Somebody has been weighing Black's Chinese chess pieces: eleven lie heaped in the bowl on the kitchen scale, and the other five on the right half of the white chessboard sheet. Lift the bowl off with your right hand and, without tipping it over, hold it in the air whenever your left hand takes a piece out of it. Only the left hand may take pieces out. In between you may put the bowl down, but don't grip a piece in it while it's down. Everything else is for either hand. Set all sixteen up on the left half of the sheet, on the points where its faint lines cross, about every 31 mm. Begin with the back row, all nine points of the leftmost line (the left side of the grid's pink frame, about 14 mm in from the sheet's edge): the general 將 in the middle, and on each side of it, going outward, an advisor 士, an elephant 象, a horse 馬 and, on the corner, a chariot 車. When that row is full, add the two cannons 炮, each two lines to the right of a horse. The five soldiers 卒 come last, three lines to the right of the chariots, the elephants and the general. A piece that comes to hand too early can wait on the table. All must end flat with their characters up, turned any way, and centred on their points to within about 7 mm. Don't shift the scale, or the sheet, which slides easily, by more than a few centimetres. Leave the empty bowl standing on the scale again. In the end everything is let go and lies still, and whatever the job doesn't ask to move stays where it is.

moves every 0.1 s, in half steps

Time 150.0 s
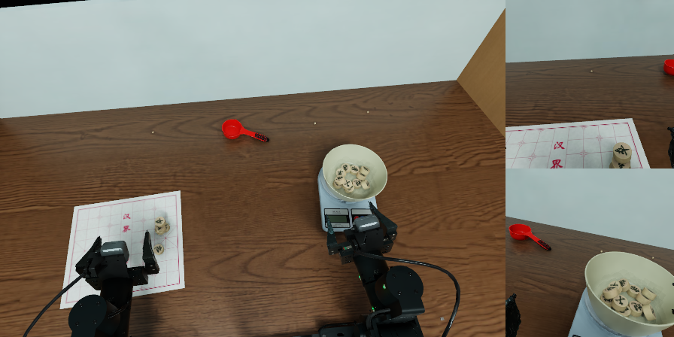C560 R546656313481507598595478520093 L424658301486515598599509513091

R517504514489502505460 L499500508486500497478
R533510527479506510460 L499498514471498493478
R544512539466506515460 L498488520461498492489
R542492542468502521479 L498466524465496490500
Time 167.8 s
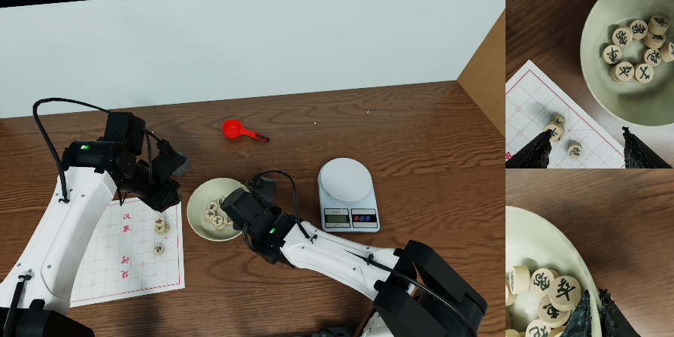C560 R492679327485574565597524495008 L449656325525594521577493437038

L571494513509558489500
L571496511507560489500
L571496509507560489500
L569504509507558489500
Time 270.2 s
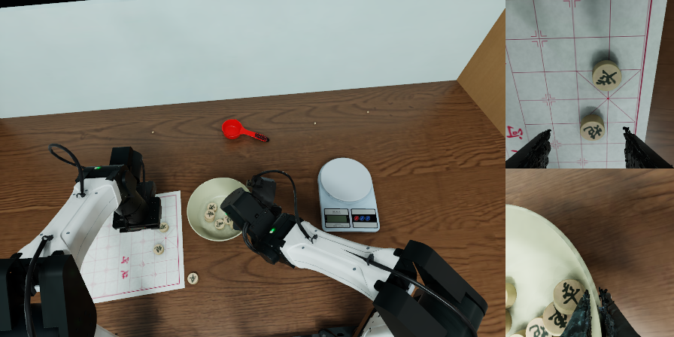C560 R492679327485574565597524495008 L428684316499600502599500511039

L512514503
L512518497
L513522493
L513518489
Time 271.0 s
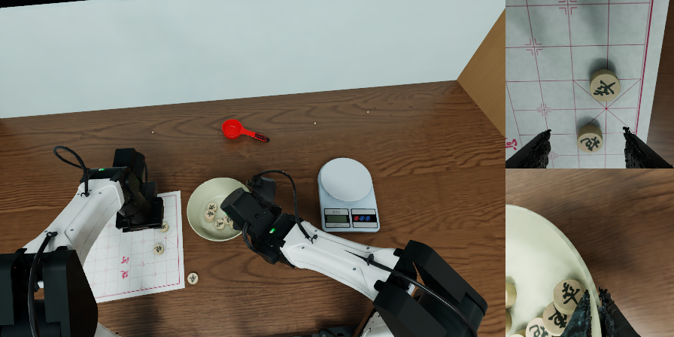C560 R492679327485574565597524495008 L428687316499600502599500511039

L509506493
L505504494
hold
hold
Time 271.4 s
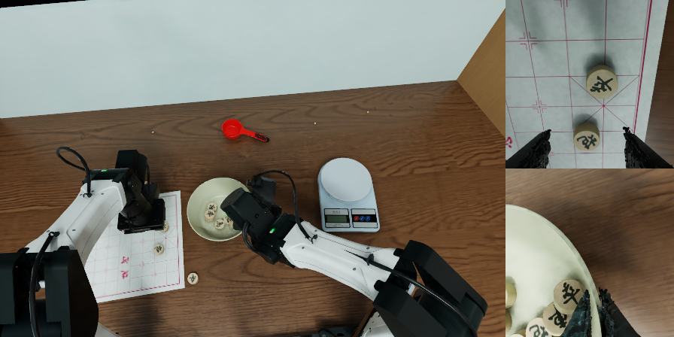C560 R492679327485574565597524495008 L429687316499600501599500512039

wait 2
L500478500
L500456500
L503420506
L506384523510502499500
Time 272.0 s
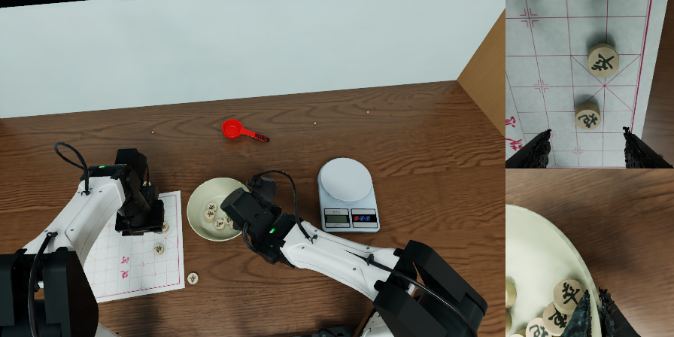C560 R492679327485574565597524495008 L429683313500600495599501511039

L537380536516502500500
L566388539518500500500
L585420535516498500500
L585448531512494499500
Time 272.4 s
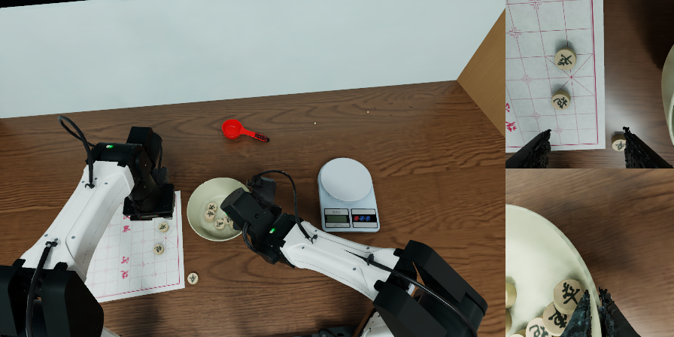C560 R492679327485574565597524495008 L441670317500600500600500508039

L576468526508492499500
L576476526504492500500
L578480524504492500500
L576480524504492500500
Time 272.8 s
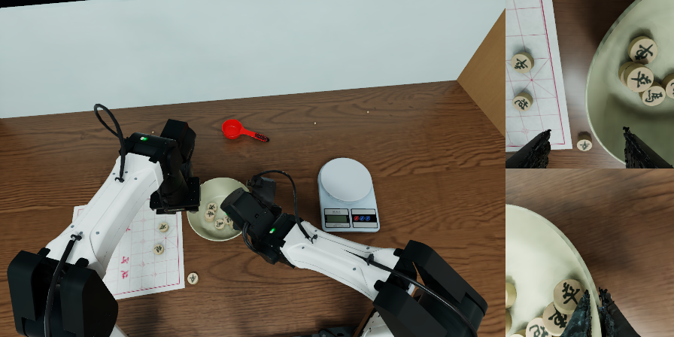C560 R492679327485574565597524495008 L455668320500600501600500508039

L566488521504492500500
L552494521504492500500
L542498518504494500500
L532494519506494501500
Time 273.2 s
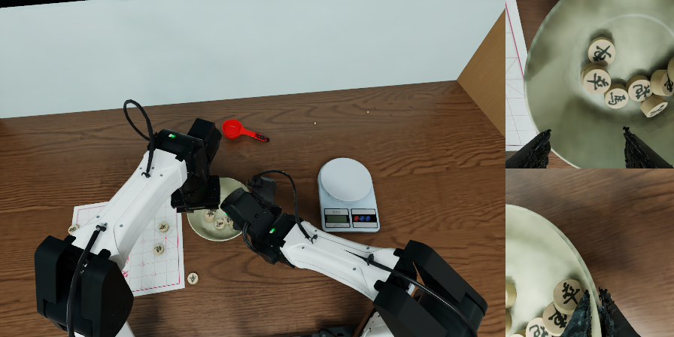C560 R492679327485574565597524495008 L464670320500600499600500509039

L518498516506496501500
L508502517506496501500
L502504516506496501500
L499510510
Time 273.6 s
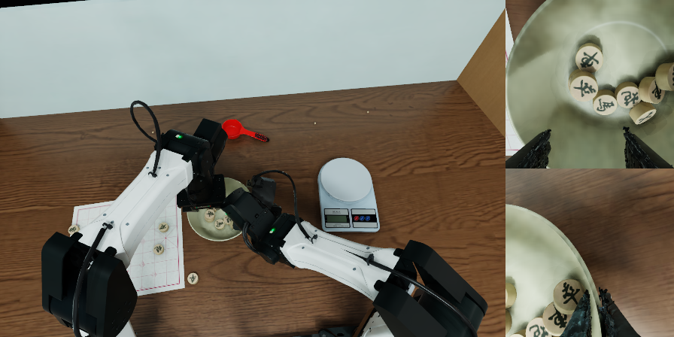C560 R492679327485574565597524495008 L466670322500600501599499511039

L497514506
L496518502
L496518500
L496512500
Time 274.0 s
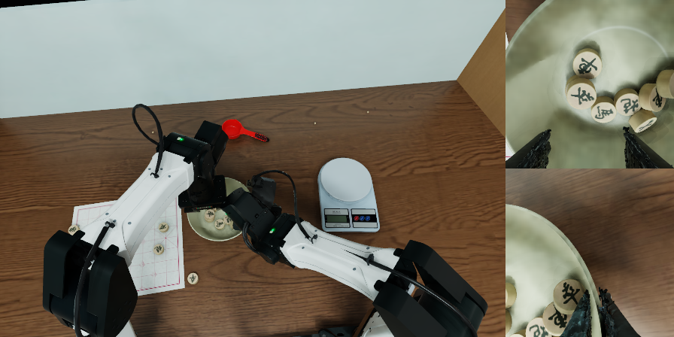C560 R492679327485574565597524495008 L466673322501600502599499511039

L494508499
L496504502
L494502501
L494502501
L496502502
L496502502
L496502502
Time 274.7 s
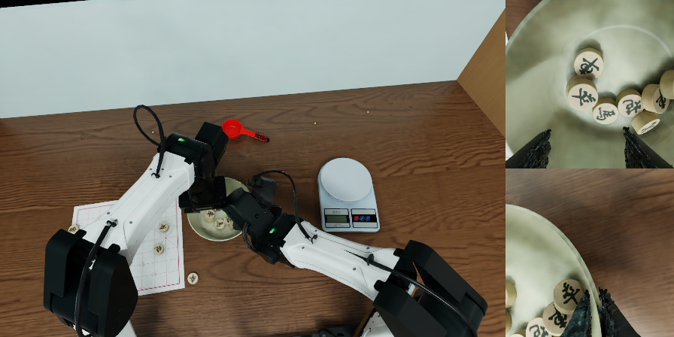C560 R492679327485574565597524495008 L466673322500600502599500512039

hold
hold
hold
hold
L494522501
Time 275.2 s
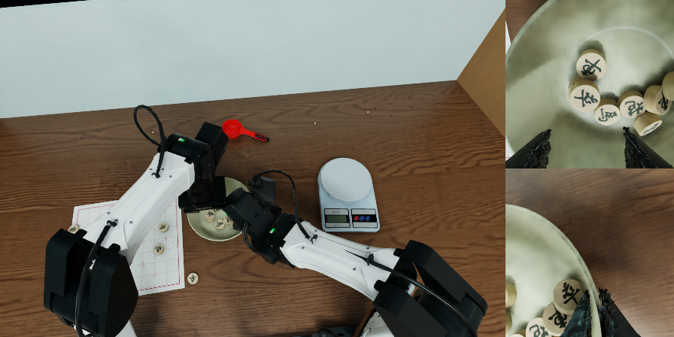C560 R492679327485574565597524495008 L466674323499600502599500512039

L490538503
L488538499
L492534497
L492530499
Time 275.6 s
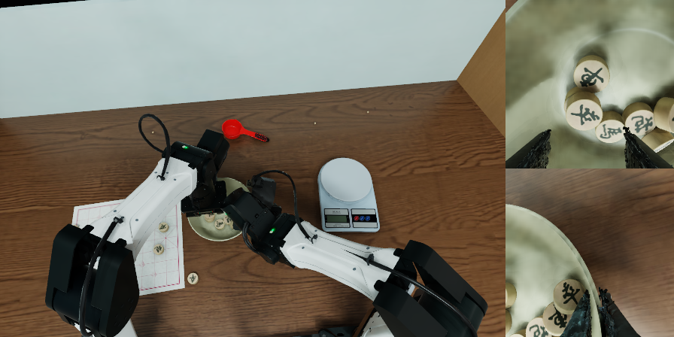C560 R492679327485574565597524495008 L466679323499600502599500512039

L492528499
L492520499
L492516501
L494514503
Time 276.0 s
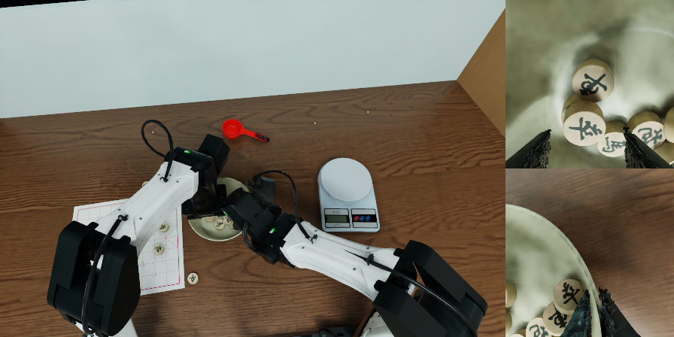C560 R492679327485574565597524495008 L466683322499600502599500512039

L494516501
L494516501
L494516501
L494516503
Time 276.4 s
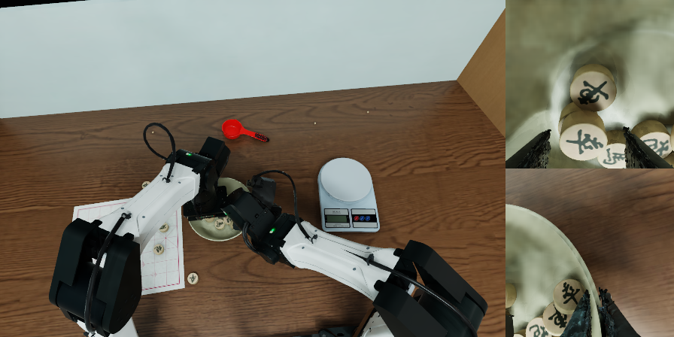C560 R492679327485574565597524495008 L466686322499600502599500512039

L494512501
L492506501
L494502501
L494500503
L494500503
L494500503
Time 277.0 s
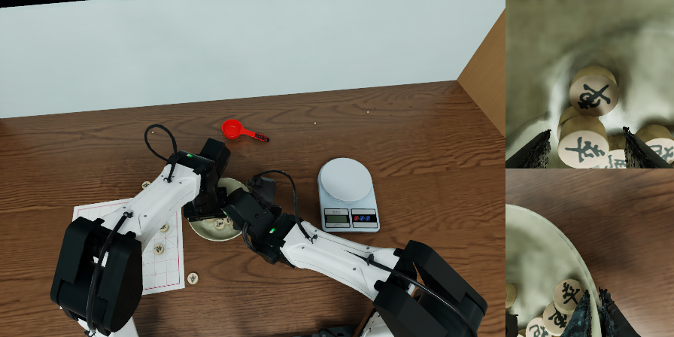C560 R492679327485574565597524495008 L466687322499600502599501511039

L494500503
L496500502
hold
hold
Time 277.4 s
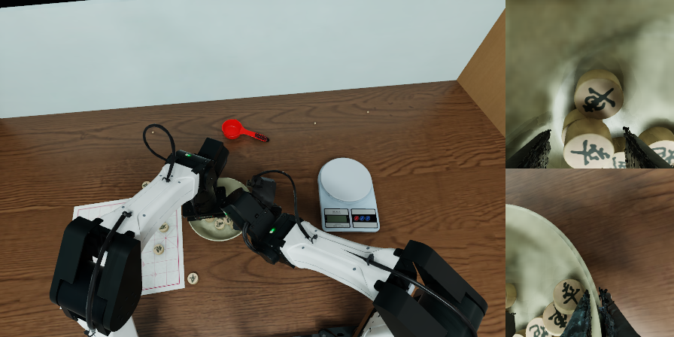C560 R492679327485574565597524495008 L465687323499600502599501511039

hold
L500500500500498498495
L500500500500498498495
L500500500500498500495
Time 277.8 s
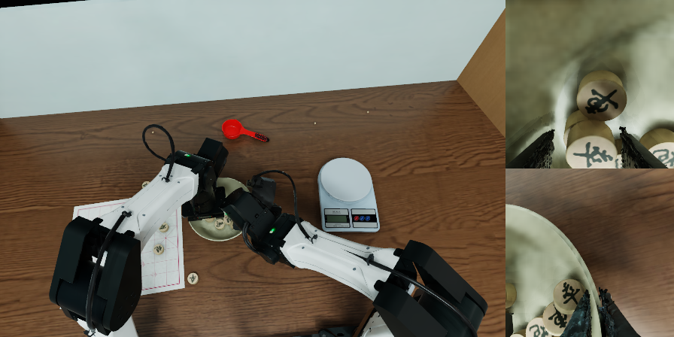C560 R492679327485574565597524495008 L465687323499600502599501511034

L502498500500500500495
L502498500500500498495
L502498500500500498495
L502498500500500500495
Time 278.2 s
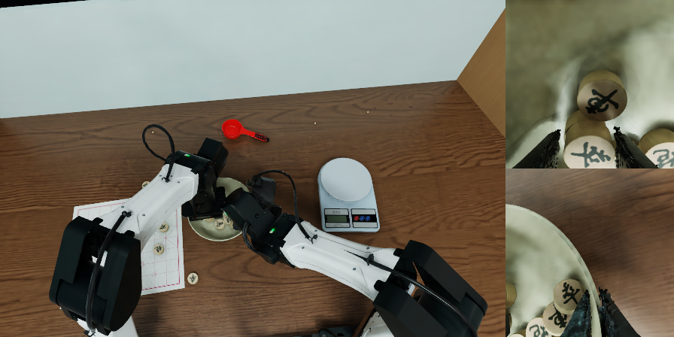C560 R492679327485574565597524495008 L465687323499600502599501511027

L502498500500500500495
L502498500500500500495
L502498500500500498495
L502498500500500498495
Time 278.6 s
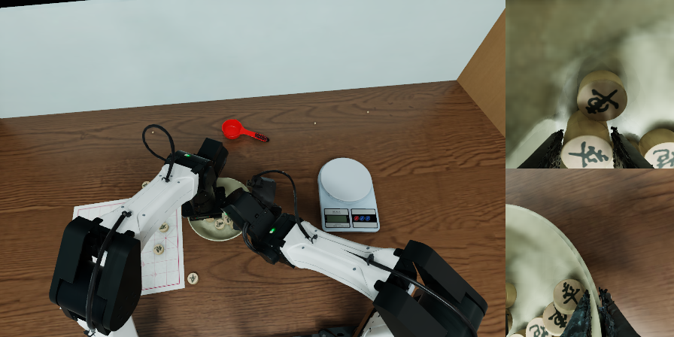C560 R492679327485574565597524495008 L465687323499600502599501511025

L502498500500500500508
L502490502504500498500
L502482502506500499500
L502474502508500497500
L504466504511500495500
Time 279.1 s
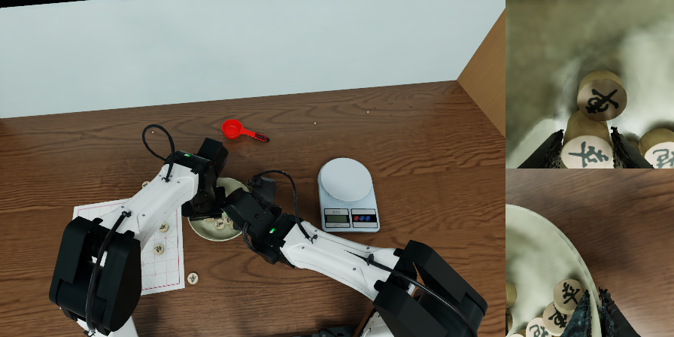C560 R492679327485574565597524495008 L465687323499600502599500511025

L504448504511500495500
L502438502510500497500
L502410504508500497500
L505384515513500495500
